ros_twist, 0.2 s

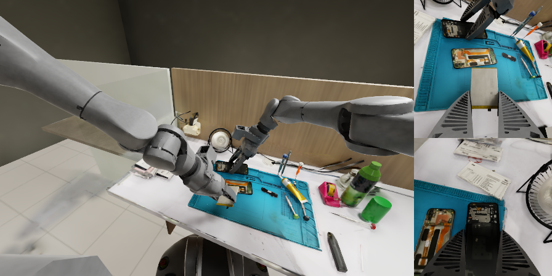R 394 -88 30, 6 45 -89, 99 -12 1, 74. L 158 -34 85, 28 -46 -84, -37 -86 34, 59. Base. Camera -236 28 569, 86 1 -52, 1 -100 1

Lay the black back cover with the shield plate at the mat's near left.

right_twist: {linear: {x: -0.014, y: 0.003, z: 0.044}, angular: {x: 0.00, y: 0.01, z: 0.02}}
right_gripper: {position: 0.067}
left_twist: {linear: {x: 0.002, y: 0.027, z: 0.010}, angular: {x: -0.19, y: 0.03, z: -0.02}}
left_gripper: {position: 0.053}
cmd_vel: {linear: {x: 0.000, y: 0.000}, angular: {z: 0.00}}
